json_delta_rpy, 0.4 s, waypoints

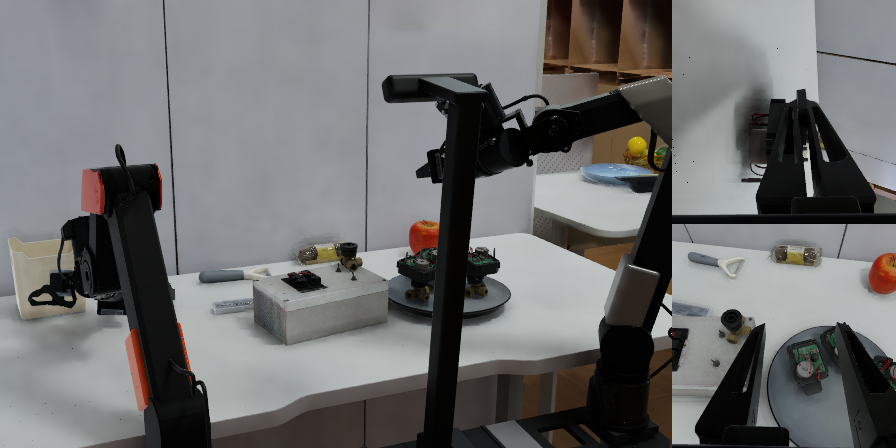R 272 -149 252, 93 15 -34, 16 -99 0, 44. L 508 311 39, 83 -40 -39, 36 -16 92, 6. Camera -902 494 528, 89 -36 -26, -38 -93 0

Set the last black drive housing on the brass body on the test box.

{"left": {"position": {"x": -56.2, "y": 23.6, "z": 85.7}, "rotation": {"roll": 11.8, "pitch": 6.6, "yaw": -5.7}, "grip": 0.00}}
